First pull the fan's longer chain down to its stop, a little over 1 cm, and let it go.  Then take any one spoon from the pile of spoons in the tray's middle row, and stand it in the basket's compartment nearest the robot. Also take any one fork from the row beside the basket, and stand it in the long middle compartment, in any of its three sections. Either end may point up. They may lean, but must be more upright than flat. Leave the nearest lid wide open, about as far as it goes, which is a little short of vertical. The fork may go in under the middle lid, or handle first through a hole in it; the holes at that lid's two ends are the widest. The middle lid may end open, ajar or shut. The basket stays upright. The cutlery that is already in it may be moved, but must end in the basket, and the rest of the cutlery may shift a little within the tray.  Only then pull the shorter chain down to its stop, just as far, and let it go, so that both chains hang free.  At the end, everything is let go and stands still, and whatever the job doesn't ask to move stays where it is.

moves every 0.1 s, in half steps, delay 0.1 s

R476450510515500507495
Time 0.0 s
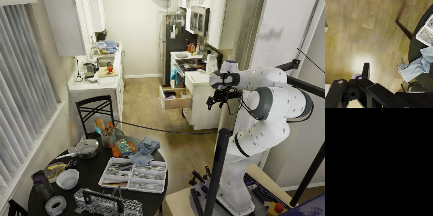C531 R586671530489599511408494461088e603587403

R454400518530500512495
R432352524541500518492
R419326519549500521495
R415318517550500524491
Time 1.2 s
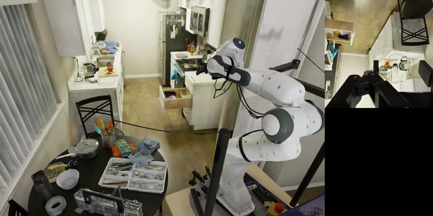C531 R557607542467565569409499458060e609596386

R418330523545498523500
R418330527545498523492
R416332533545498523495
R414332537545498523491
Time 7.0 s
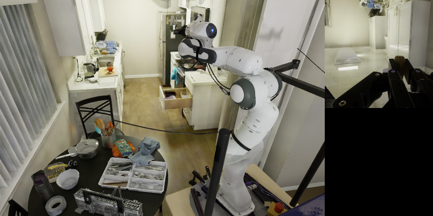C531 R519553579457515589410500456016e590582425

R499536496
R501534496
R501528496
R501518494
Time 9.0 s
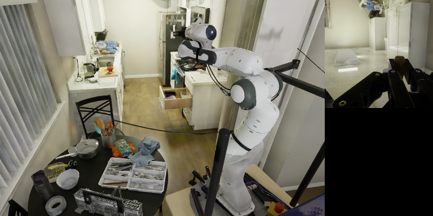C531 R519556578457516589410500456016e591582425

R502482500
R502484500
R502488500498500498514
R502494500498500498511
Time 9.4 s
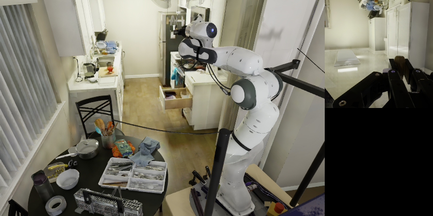C531 R519553578456517588410500456016e591582425

R502500500498500500511
R502490500
R514486478
R525484456
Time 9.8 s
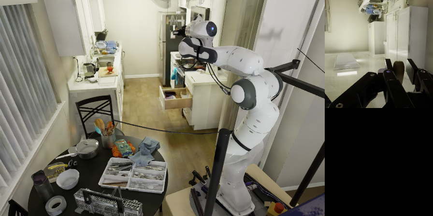C531 R519555578456520588410500456027e591582424

R529498430
R529516410
R524538397
R515554389
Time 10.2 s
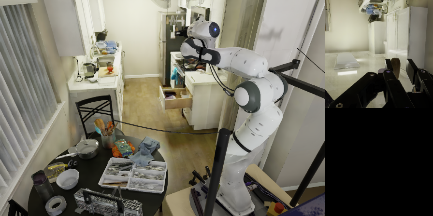C531 R521556572456520588410500456027e593583418

R510540414506502503500
R511522443507502503500
R514502470509504504500
R514490488509504504500
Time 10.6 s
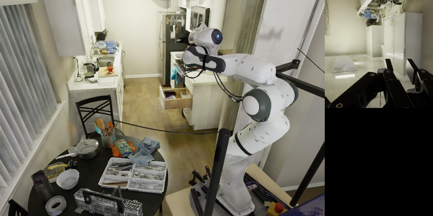C531 R521563560455522587411500454027e597585408

R511486494509504506500
R509482496509504506500
R505484495507502503500
R503490494
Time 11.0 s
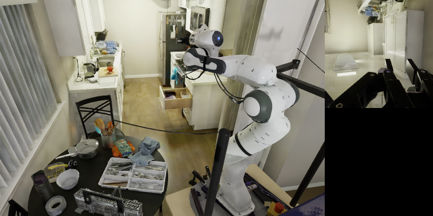C531 R523563560456519588411500455027e597585407

R501494496
R500496498
hold
hold
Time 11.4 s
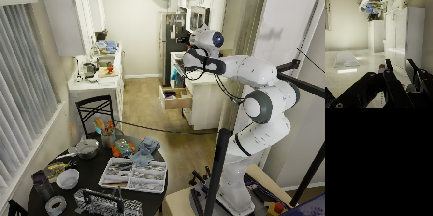C531 R523562559456517588410500456027e597585406

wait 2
R497506506498500502500e497498506
R489518516491500506500e495496517
R475540534481500513500e491490535
R455568555468498520500e486486563
R431600576454498526500e477482589
R406626590443496532500e468480616
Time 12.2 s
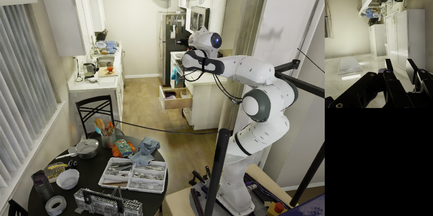C531 R521568562456522587410490457027e596584410

R381648600432498536500e455484640
R360674604424502539500e440492658
R339702598417506539500e420502668
R372646574440504527500e433506630
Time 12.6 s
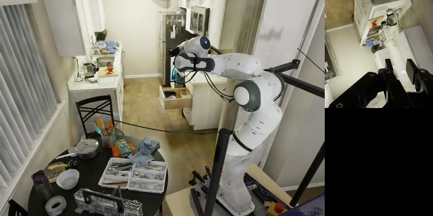C531 R507593574452542577414461467027e591582425

R360666563436508525500e416520631
R345700546426514525500e398536631
R320752527412520524500e374554639
R352692521436516516500e396548609
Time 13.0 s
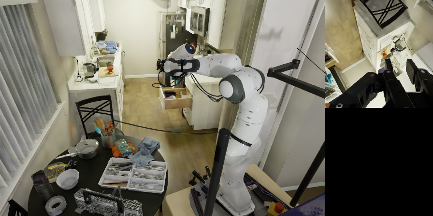C531 R489623581450561561419442491027e580585442

R342716507435520510500e376568605
R337746481428526507500e360588598
R372686480444520506500e387572570
R359720461441524499500e368596565
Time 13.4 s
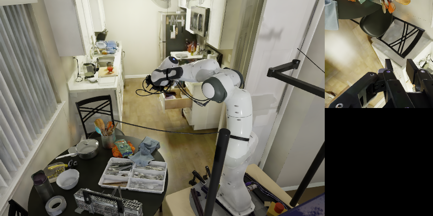C531 R469659580452577542423440523027e565592456

R354754434436530492500e353618556
R384694444450522493500e383598539
R378724422452526487500e370622531
R382752394448532482500e363644515
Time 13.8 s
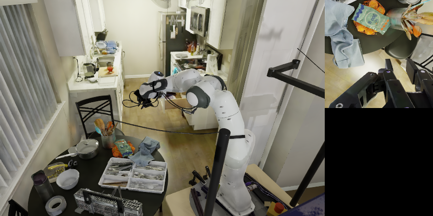C531 R452698569461589522427455552027e546607464

R408690416460524484500e393616506
R408714395461526478500e385638495
R417734370460530472500e388656481
R434674398472522478500e414624482
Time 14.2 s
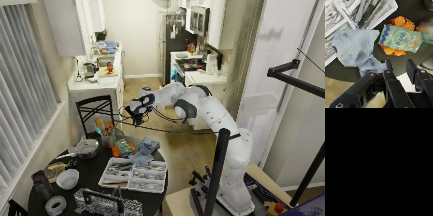C531 R443727554471595508433474569027e533621465

R439694379474522475500e414642470
R453706361475524471500e421654457
R468724337474526465500e425668445
R470666378483516472500e443636455
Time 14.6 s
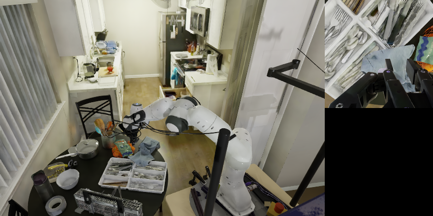C531 R439758535486599496442495581027e522638461

R480664378487514473500e454638451
R491654376489516471500e466634451
R502654370487516469500e473634448
R508648371491514470500e481630448
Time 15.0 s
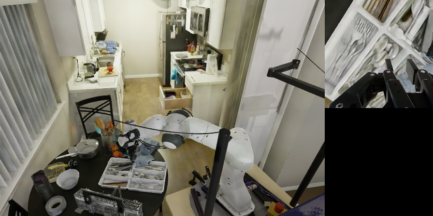C531 R440784516500599488452510587027e515656454

R509628386495510475500e488616453
R507600408497506481500e495594460
R498564435496502487500e499570473
R491530462497498493500e501546486
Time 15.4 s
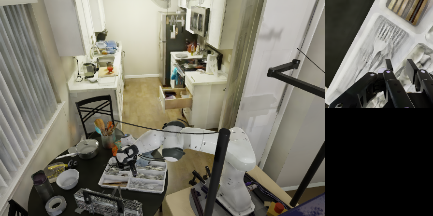C531 R445804500513598486462518591027e513670448

R484510477
R481500482
R482500478494496499500
R484502477494496499500
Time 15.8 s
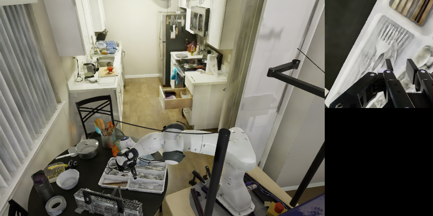C531 R445805500515598487462518591027e513673447

R484504477494496501500
R487506481
R492506488
R497504493
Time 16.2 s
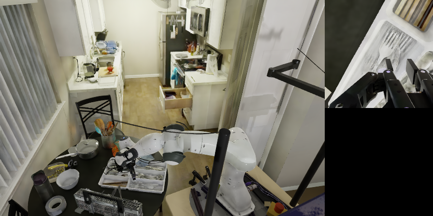C531 R443805497514598484462520590027e513674447

hold
hold
hold
R502496500
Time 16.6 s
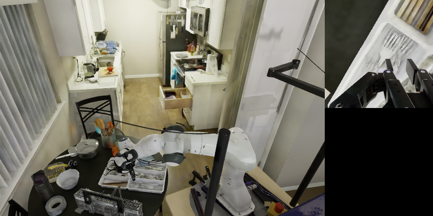C531 R443806497515598484461520590027e513675446

hold
hold
hold
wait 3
R494516501500502500488
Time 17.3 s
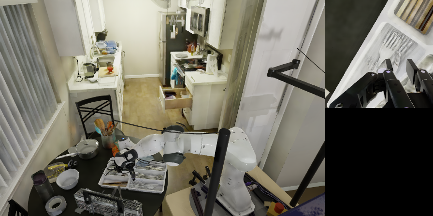C531 R443805497515598484460520589027e513675447

R483532503500502500488
R483548503500502500491
R484560507
R492564511
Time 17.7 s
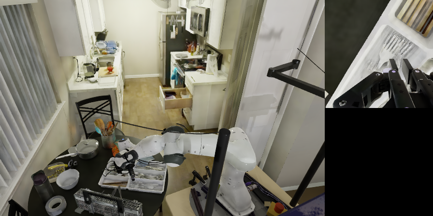C531 R442808496515598484459521589015e514678448

R496562511
R496552509
R495542507
R491526506
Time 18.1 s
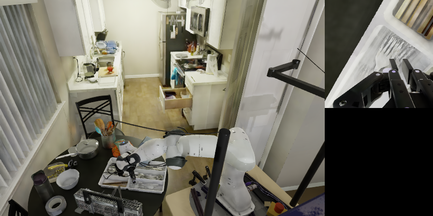C531 R443815497515598484459521589015e516686451

R489516504e519530528
R491510504
R491506506
R490504508502506500500
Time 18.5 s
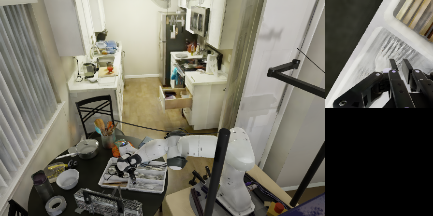C531 R443818497515597484459521589015e518689453

R490504508504506501500
R493506507
R495508503
R498508502502500500484
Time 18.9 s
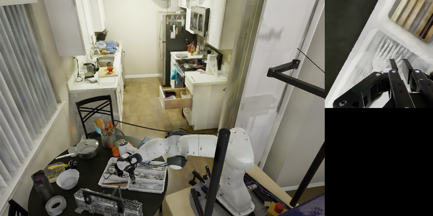C531 R442817498515598484461521590015e519690454

R500506500500500500484
R500502500500500500487
hold
hold
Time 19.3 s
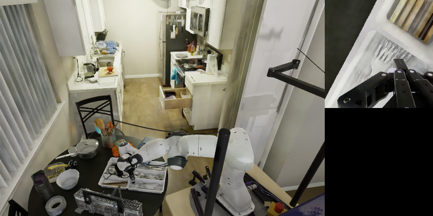C531 R442818498515598484462520590002e519691455

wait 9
R502476500
R502454500
R502398500
R502348498
R505308493500498502498
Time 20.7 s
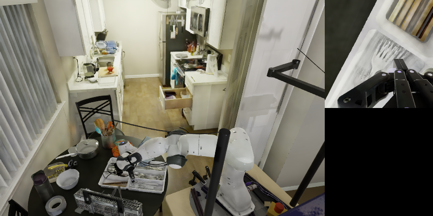C531 R441813499515598485462520590002e518685453

R513286486
R524288458497500516498
R535300433495500528498
R544322405496498544498
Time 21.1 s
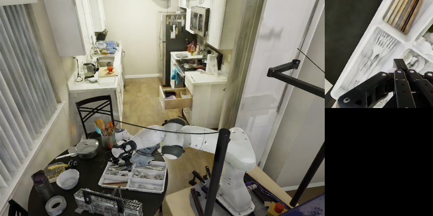C531 R435785501509599487459515590002e513661447

R570348385494500552498
R610390372492500553498e591258448
R643428368490502551498e606286477
R661458380492500543498
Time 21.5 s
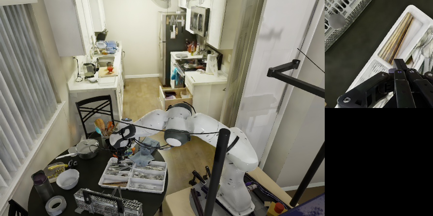C531 R422756490473596487453499588002e518632438

R650466394495498538498
R606448414501498539498
R564428429502498543498
R544422437504498543498
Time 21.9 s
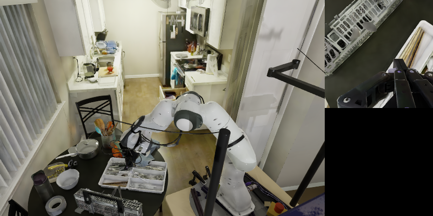C531 R436754474453586483454492589002e527615438

R540424440506498544498
R539424434505498550498
R537424423504496556498
R539416412504496564498
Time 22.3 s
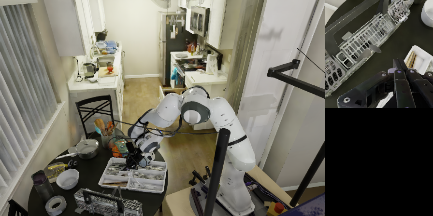C531 R436744464432571483457480588002e534607438

R542408406505496570498
R542408404504498574498
R544412405506500574498
R532456425505502558498
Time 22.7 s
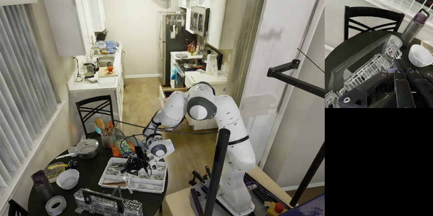C531 R435732449410540480465465587002e539602438

R521500445507504540498
R503542472505504519498
R488570490505504507498
R490564500
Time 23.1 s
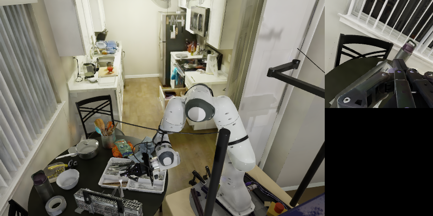C531 R436729441404518480474457586002e536604437

R493548503
R502530502503504496498
R506516501503504496498
R508508500
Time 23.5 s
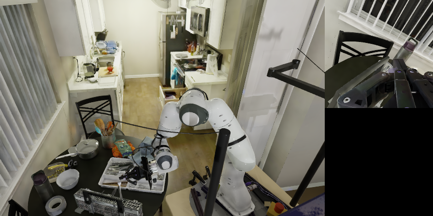C531 R434735441403517480475456586002e531610438

R508504500
R510504502
R510504502
R509504504
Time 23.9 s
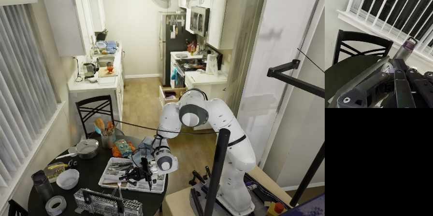C531 R434736441403517481475455586002e531610437

R507502503
R504500501
hold
hold
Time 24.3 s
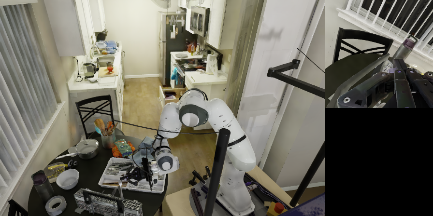C531 R435737441403518482475455586002e531610437

R500496498
R500494500
R500494500
R500494502
R500494500
R500496500
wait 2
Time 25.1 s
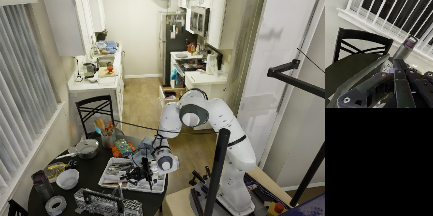C531 R435736441403518481475455586002e531610437

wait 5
R500506500
R500514500
R500526500
R498536500
R498546500e473538525
R496554501e468546531
R491556502
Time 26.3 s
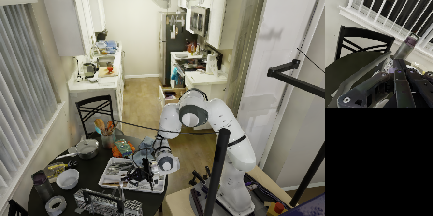C531 R436739440404520481474456586002e530611437

R487556506
R485568505499496506498
R485580503499492506498e452584548
R486594501499490506498e449596554
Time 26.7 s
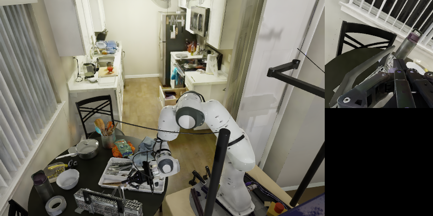C531 R437745441404521481474456586002e527615440

R487602504499488506498
R487604504497488507498
R487602502497486507498
R486588497497490507498
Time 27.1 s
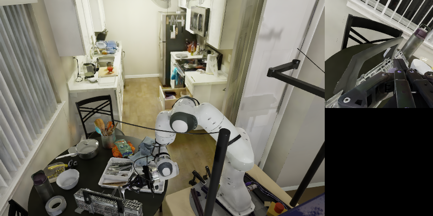C531 R437757441405521477470456584002e522625444

R488576498497492507498
R490552498499494508498e484564534
R492534499499496506498e490546531
R494520501497496506498
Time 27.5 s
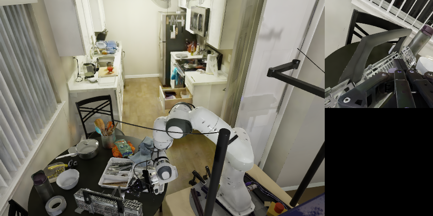C531 R436766441406521475468456584002e518633446

R494514501497498506498
R494512499497496506498
R497514495497498506498
R498514498
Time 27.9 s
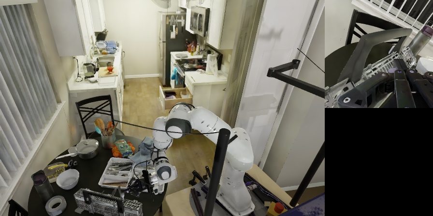C531 R435766441406520474467455583002e518635448

R498510498
R498506498
R496500497
R496496497
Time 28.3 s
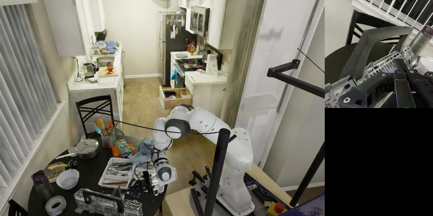C531 R436768441405518474468456584002e517638450

R498494498
R498494500
R498494500
R498494500
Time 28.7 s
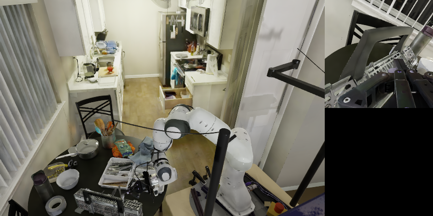C531 R435769441405518473468456584002e517638450

R498494500
R498494500
R498494500
R498494500500498500520
R498492500500498500520
R500494500500500500518
R506500499500500498508
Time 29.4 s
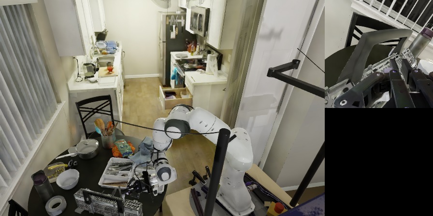C531 R434767441405517473468455584017e517638450

R538502515
R569500531499500494500
R587518547494496478500
R593534558488494465500
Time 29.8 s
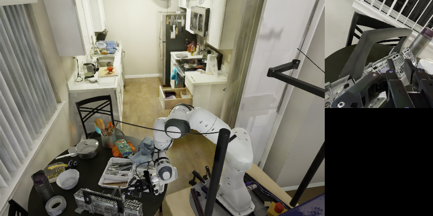C531 R438768442406518472467456583021e518637450

R579552558481492452500
R565566553478490443500
R554576547477490439500
R545584543477490437500
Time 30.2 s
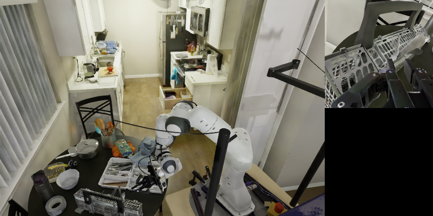C531 R450776450414536464453471584021e519635453

R533592533478490443500
R522602522481492448500
R504608501489496463500
R491612482492498476500
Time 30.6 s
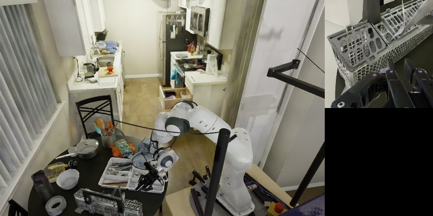C531 R455785455428553455444494583021e519636453

R492590480497498485500
R495568485498500489500
R498546498500502492500
R497530506499504494500
